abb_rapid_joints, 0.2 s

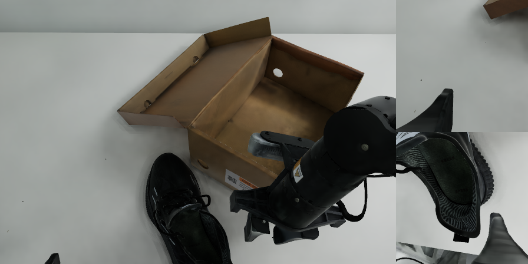R joints 40 85 -61 16 59 34, 201 -69 137, -6 25 -97, -3 -97 -25, 37. L joints -15 -2 3 1 24 -5, 168 266 124, 90 -18 -41, -17 -98 5, 100. Camera 34 32 581, 61 -2 -79, 0 -100 2
T_ROB_R: MoveAbsJ [40.1,85.3,-61.0,15.7,59.3,33.9], vmax, fine, tool0;
T_ROB_R: g_MoveTo 36.7;
T_ROB_L: MoveAbsJ [-15.3,-1.9,2.9,1.0,23.9,-4.8], vmax, fine, tool0;
T_ROB_L: g_MoveTo 100.4;

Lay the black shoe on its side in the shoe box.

T_ROB_R: MoveAbsJ [42.0,90.1,-65.9,17.9,63.1,36.2], vmax, fine, tool0;
T_ROB_R: g_MoveTo 36.0;
